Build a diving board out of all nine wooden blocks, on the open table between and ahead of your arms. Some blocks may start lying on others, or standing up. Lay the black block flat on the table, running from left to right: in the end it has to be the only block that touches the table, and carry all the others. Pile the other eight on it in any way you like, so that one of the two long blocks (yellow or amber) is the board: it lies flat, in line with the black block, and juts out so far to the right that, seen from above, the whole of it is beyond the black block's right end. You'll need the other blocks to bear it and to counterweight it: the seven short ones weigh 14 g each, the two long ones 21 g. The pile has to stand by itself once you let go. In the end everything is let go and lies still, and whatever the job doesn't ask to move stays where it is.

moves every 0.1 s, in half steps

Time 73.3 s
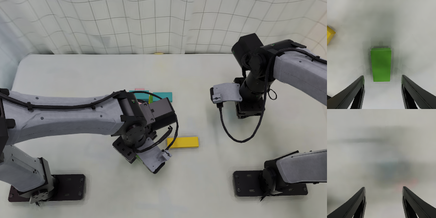C565 R563662325499600500496500600054 L487671298501600499434500425055

L505518497
L503522495
L499522494
L501520496
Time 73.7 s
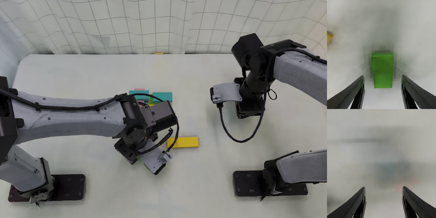C565 R563662325499600500496500600054 L487674298502600500434501425055

L500520498
L501516496
L499514496
L500514498
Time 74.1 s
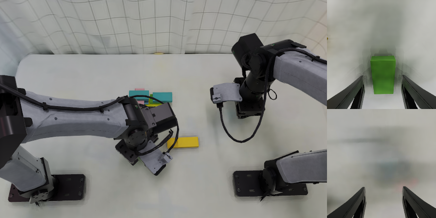C565 R563662325499600500496500600054 L487677298502600500434501425055

L498510498
L498506498
L498502498
hold
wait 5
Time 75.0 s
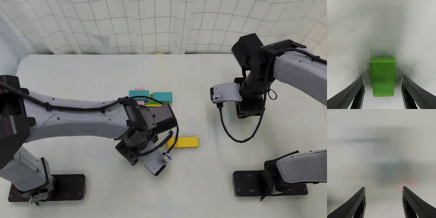C565 R563662325499600500496500600054 L487678298501600499434500425055

L500502498498498500460
L500502498498498500460
L500500498500498500467
L500500498500498500472
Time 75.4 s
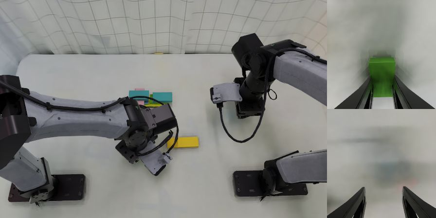C565 R563662325499600500496500600054 L487678298501600499434500425030

L500500498500498500472
L500500498498498500472
L510472502501498494490
L519444506504500491490
L525438509504500489490
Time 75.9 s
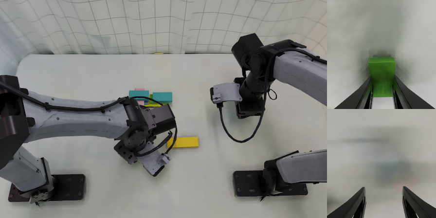C565 R563662325499600500496500600054 L486676297499600498434498425030

L530414521506490483490
L521400525505478485490
L515402526505474487490
L516402540505468485490
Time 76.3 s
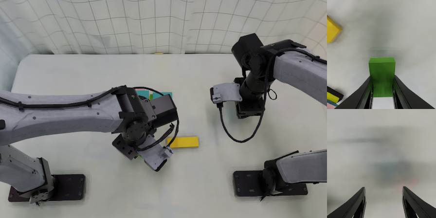C565 R563662325499600500496500600054 L486665298500600499439499421030

L511402553505464487490
L509408555505464487490
L510422570507464487490
L503436580504462491490
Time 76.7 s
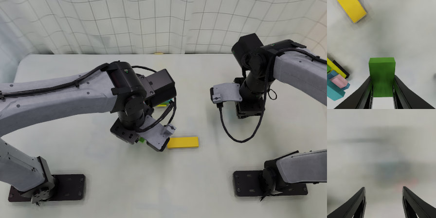C565 R563662325499600500496500600054 L486655306501600500455500411030

L499448580504464493490
R487494495503500505500 L497466583503466495490
R473488490507500508500 L494476587501466496490
R468484487508500510500 L494478585501468496490
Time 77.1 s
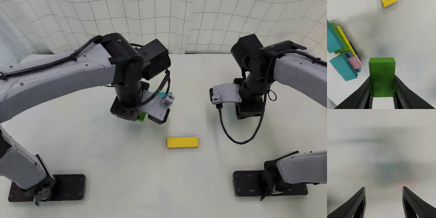C565 R562662324498600502496498600054 L484651319501600500472500404030

R446484476505500515500 L494480587503466495490
R429488466502502521500 L493482589503466495490
R426492464499502522500 L492482586503468495490
R422492461497504526500 L495490583503470495490
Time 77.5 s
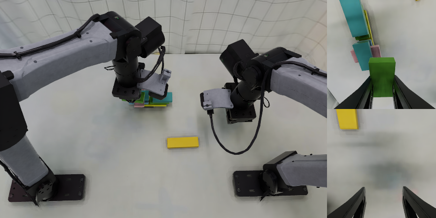C565 R553660320491600504493496600054 L483651332502600501488501401030

R417492458497504526500 L497494581506472493490
R412490454496504528500 L500498584506470493490
R437492468495506522500 L499494561506478493490
R440494467493508521500 L498506538503486495490
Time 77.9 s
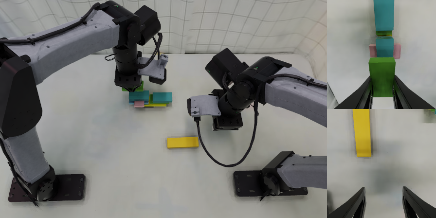C565 R541660314481598504492495600054 L482653341502600501500501400030

R430498463493506521500 L496518520500492498490
R416498453493504525500 L492534510498492502490
R442498465494504519500 L487530503496494501490
R453514470491506514500 L485518503496494501490
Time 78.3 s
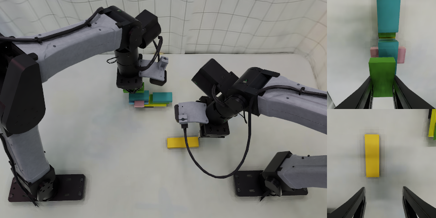C565 R531660309472596503492495600054 L482657342501600501501501400030

R458526475491506512500 L490504508
R457530470490504510500 L494500509
R465532472489502506500 L494500509
R471528475491502506500 L494500509
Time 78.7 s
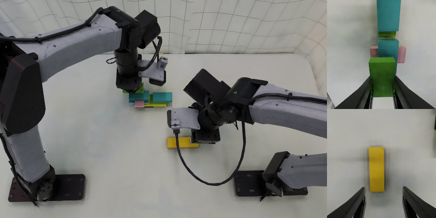C565 R525665306467594502493496600054 L481658342501600500502500400030

R479520481491502504500 L494500509
R487520485491502502500 L497500503
R488520491493502503500 L504500501
R488522489495500503500 L507498497500502498490
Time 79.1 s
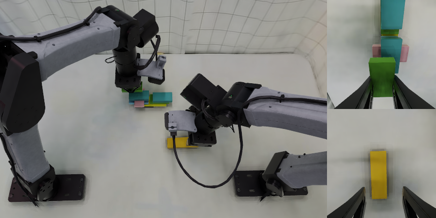C565 R524668305466594501494497600054 L481658342501600501504501400030

R490520490495500503500 L509498496
R490520490495498503500 L509498494
R490522492493500503500 L510498492498504500490
R492516490493498503500 L508498493
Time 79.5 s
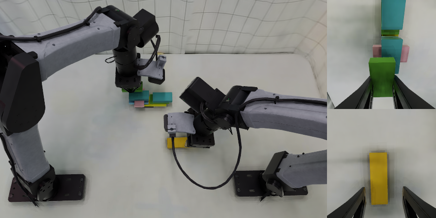C565 R523670305466594501495497600054 L481658343501600501504501400030

R494510491 L508498493
R493504492 L509496494
R491502494 L508496493
R493502494 L509496494
R493504494 L508496493
R493504494 L508496493
R493502494 L509496494
R493504494 L509496494
R493502494 L509496494
R493502494 L509496494
R493502494 L509494494
